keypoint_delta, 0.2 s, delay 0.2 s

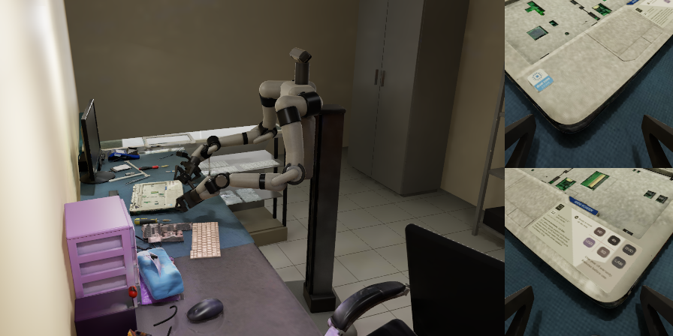R -344 799 2018, -45 57 -69, -78 13 61, 90. L -291 795 1747, -61 57 55, 59 -13 79, 90. Base. Camera 836, 0 34 94, 100 0 0

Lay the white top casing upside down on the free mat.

R530450492455518526481472518 L492473504453509463501499466 B500500500
